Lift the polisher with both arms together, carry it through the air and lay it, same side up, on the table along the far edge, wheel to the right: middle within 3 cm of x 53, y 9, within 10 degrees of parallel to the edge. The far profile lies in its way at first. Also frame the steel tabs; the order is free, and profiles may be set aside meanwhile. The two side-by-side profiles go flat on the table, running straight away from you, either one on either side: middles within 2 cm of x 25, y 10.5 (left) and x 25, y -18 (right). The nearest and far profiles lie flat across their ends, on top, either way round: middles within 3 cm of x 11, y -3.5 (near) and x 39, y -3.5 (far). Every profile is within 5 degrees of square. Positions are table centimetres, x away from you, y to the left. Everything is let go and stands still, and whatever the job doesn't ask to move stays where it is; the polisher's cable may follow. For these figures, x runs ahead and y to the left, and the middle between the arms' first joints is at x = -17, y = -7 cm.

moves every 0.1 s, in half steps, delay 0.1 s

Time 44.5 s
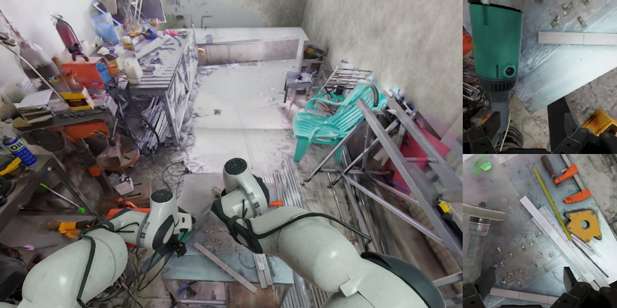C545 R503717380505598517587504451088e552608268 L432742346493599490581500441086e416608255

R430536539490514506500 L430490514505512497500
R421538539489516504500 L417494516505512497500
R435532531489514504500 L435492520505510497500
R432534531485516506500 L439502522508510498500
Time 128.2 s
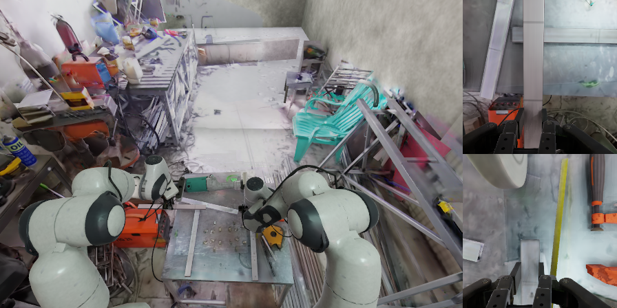C545 R522773406503598518600497499026e559627321 L418758410500600500498500400026e407619314

R491520512
R489518513
R488516511
R488516511
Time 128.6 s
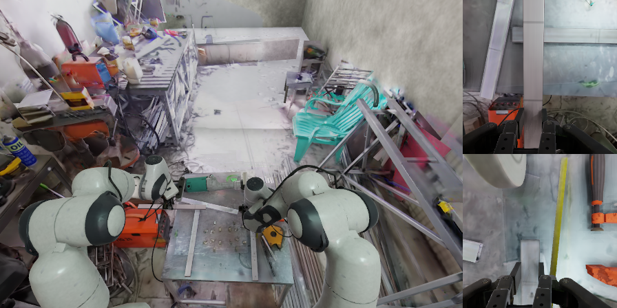C545 R522774406503598517600498498026e559627321 L418758410500600500498500400026e407619314

R490514510
R491510509
R495506507
R498502505
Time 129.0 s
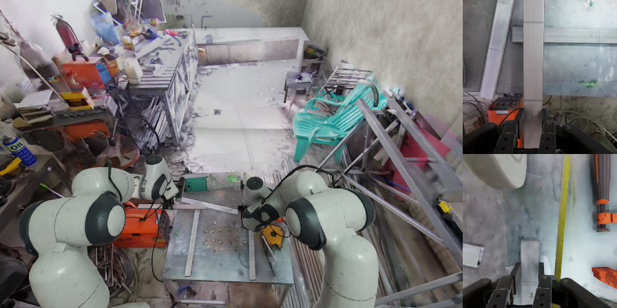C545 R521776407502599516600499496026e559629323 L418758410500600500498500400026e407619314

hold
hold
hold
R503502496
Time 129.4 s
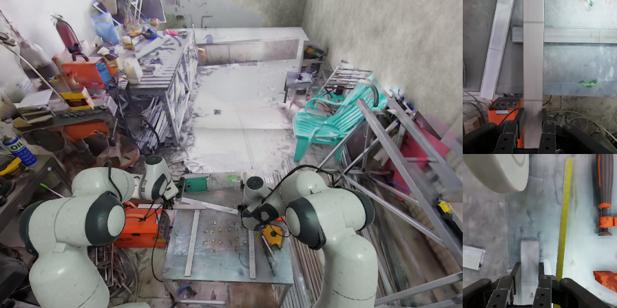C545 R521776408501599517600500497026e559629323 L418758410500600500498500400026e407619314

R502502495
R502502495
R502502495500500500518 L503500480
R502502495500500500518 L506500462
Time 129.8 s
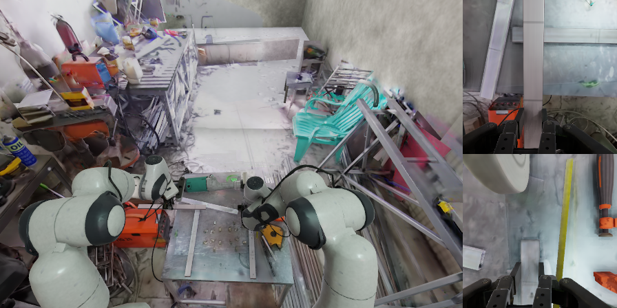C545 R520776408501599517600500498026e559629323 L418758410500600500498500400026e407619314

R502484492500498500518 L512500431
R501466490500496500513 L514498405
R501452493 L514490398
R495438491500494500500 L512484390504498500490
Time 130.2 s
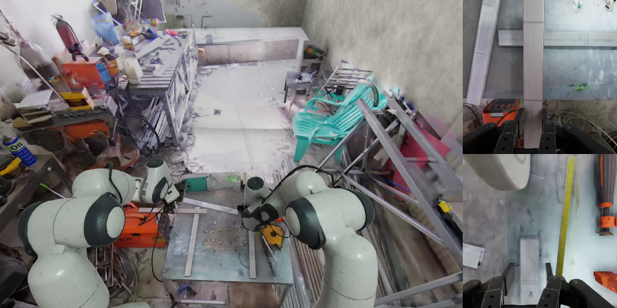C545 R520776407500599516600500499044e559629323 L420760403500600497497497400026e408618312

R490428487499492498500 L510482387507496501490
R489424481498490497500 L509482385507498501490
R496434480497492495500 L505484406507498501490
R497446479497486495500 L509484406507498501490
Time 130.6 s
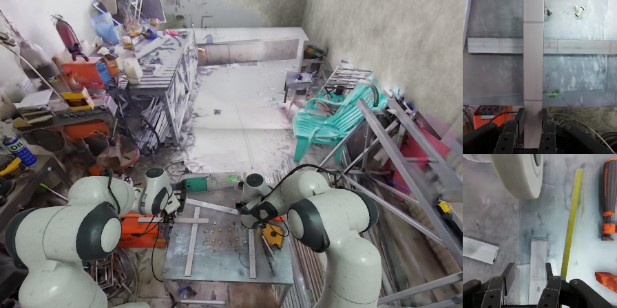C545 R517770408498599517600501504044e559627321 L422759389500600496497496400026e410614304

R500458479496480493500 L511486405507498501490
R499466482494474494500 L516488397509500500490
R503470485495480496500 L513488413510500501490
R499470487495478496500 L520486413510500501490
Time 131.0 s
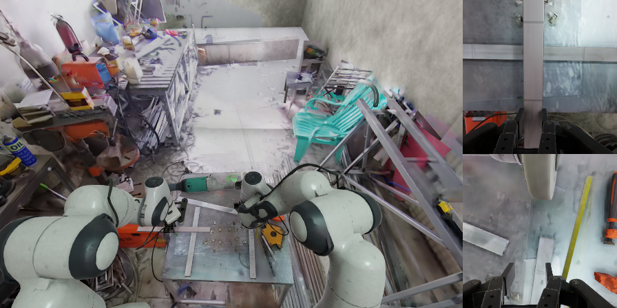C545 R516767407498599516599500515044e560625319 L425759377501600496498496400026e413611296

R496470489494476494500 L529486413510500501490
R490470490494472494500 L538488408510500501490
R492470493495478496500 L531488423508500502490
R488470495497478495500 L535490428508498502490
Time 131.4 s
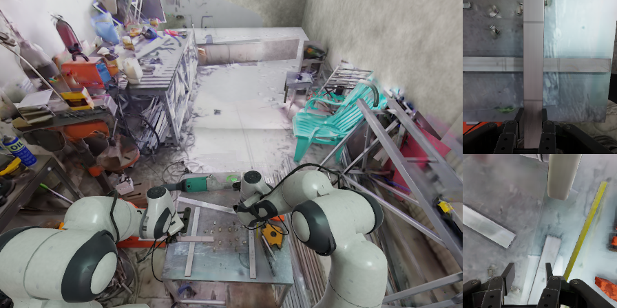C545 R514766405497599514596499528044e560625319 L431760366501600496497496400026e416609288

R487472498496476493500 L543492433510496501490
R485474497494472494500 L555494430510494501490
R486476499494478494500 L546494443510494501490
R485478502495478496505 L551494449511494503490
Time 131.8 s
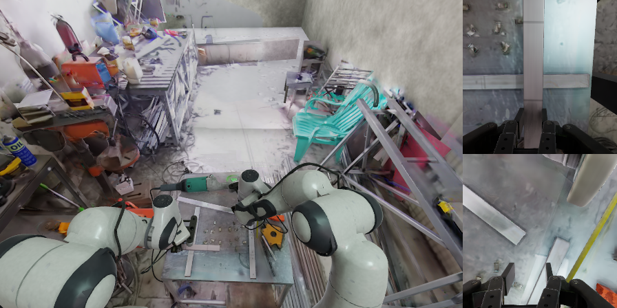C545 R511765404497599513591498541044e560625319 L439760357501600495495495400026e419608281

R483482503495476496505 L557494455511494503490
R480484502495472496505 L566498454510492501490
R483486503495478496500 L553496464510492501490
R482488505494476497500 L557498466509492500490
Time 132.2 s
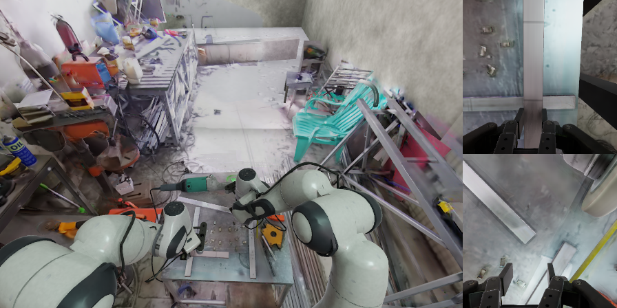C545 R508764404497599511585497552048e560625319 L449761350500600495495495400026e421608278

R481488506494474497500 L561500470509492500490
R479488507494472497500 L573502471509494500490
R483490510495478496500 L561504478509494500490
R483490510495476496500 L569506480508494498490
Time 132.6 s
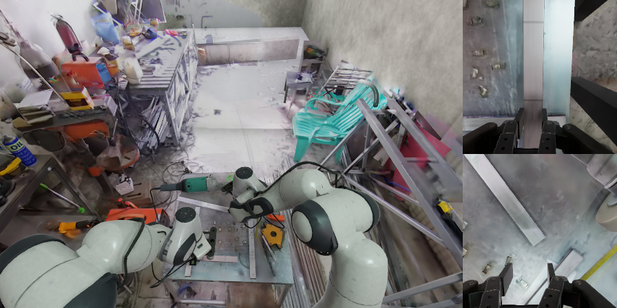C545 R505764403497600509577497564048e560626320 L459761345499600497495497400026e423608277

R481490511495474496500 L575508483506494499490
R479490512494470494500 L588512481505494497490
R483490511495478496500 L571512488503496498490
R473492517495472496500 L571516488503496498490
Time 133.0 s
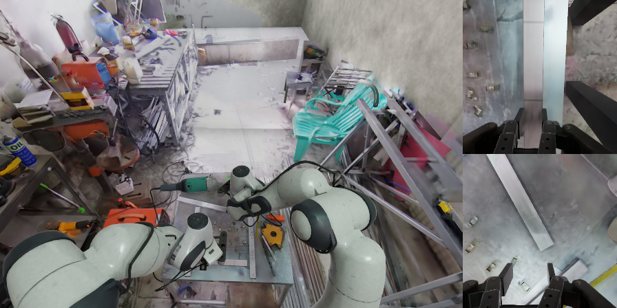C545 R502764403496600506568498574048e560627322 L469761341499600498496498400026e425608278

R460494522494464494500 L571518488503496498490
R445498533495454491500 L561534491503494498490
R435502543495450491500 L552548494503496496490
R434508550495448491500 L535552497502496495490
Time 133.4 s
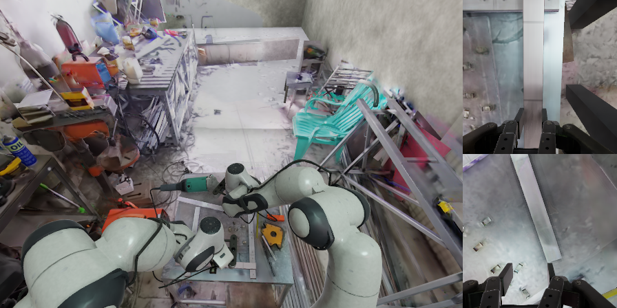C545 R496764404497600503552499585048e559631325 L478764340498600499496499400026e426609284

R436512554495448491500 L521550497499496494490
R446516555496462493500 L512538500500494496490
R457516554499478494500 L508526502503494496490
R468514550500488496500 L510514501504496495490
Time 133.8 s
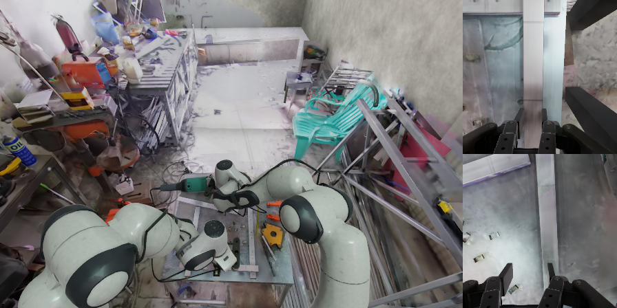C545 R486767409498600500530501595048e555639331 L480770339498600498496498400026e426612295

R479508544502492495500 L510508501504498495490
R487502539502494495500 L507504501505498497490
R494498535502498492500 L504506500
R498496533502500492500 L504506500505496497490
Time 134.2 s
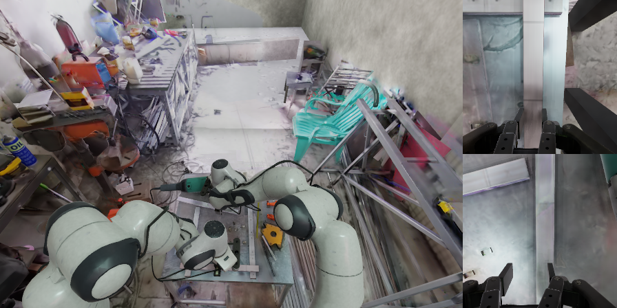C545 R482771412497600499526502597048e553645336 L481771339499600498496498400026e426612297

R500496532502500492500 L506508499503496498490
R500496532502500492500 L506508499
R500498532503500494500 L506510499
R502496529503500494500 L506508499
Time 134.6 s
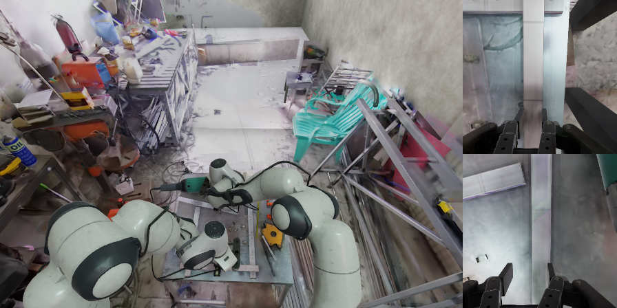C545 R480773414497600498525502597048e551648337 L481772339499600498497498400026e426613298

R506492524503500494500 L506508499
R510488522502500492500 L506506499
R511486519502500492500 L506504499504498495490
R511484519502500492500 L505504497
